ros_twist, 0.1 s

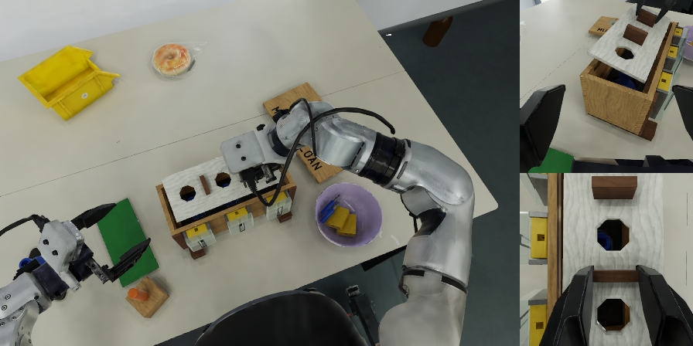R 330 -47 157, 15 57 -81, 97 6 22, 32. L 292 155 173, 45 -85 -27, -89 -46 0, 81. Camera 82 8 688, 40 -14 -91, -34 -94 0

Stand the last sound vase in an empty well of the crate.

right_twist: {linear: {x: -0.007, y: -0.005, z: -0.029}, angular: {x: 0.00, y: 0.00, z: 0.00}}
right_gripper: {position: 0.000}
left_twist: {linear: {x: 0.000, y: 0.000, z: 0.000}, angular: {x: 0.00, y: 0.00, z: 0.00}}
left_gripper: {position: 0.082}
